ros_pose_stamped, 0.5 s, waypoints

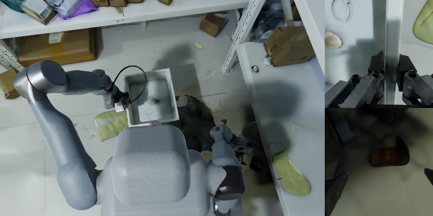R 138 -516 60, -33 -62 -71, -87 50 -3, 101. L 440 128 253, 3 -33 -95, -9 94 -33, 12. Camera -40 -23 1554, 32 -1 -95, -7 -100 -1
right_pose: {position: {x: 0.1383, y: -0.5156, z: 0.0603}, orientation: {x: 0.458, y: -0.803, z: 0.203, w: 0.321}}
right_gripper: {position: 0.1008}
left_pose: {position: {x: 0.4401, y: 0.1277, z: 0.2529}, orientation: {x: -0.046, y: 0.985, z: -0.166, w: 0.008}}
left_gripper: {position: 0.0122}

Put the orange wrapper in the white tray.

right_pose: {position: {x: 0.1335, y: -0.5212, z: 0.0653}, orientation: {x: 0.449, y: -0.808, z: 0.188, w: 0.331}}
right_gripper: {position: 0.1014}
left_pose: {position: {x: 0.4402, y: 0.1277, z: 0.2530}, orientation: {x: -0.047, y: 0.985, z: -0.166, w: 0.008}}
left_gripper: {position: 0.0000}
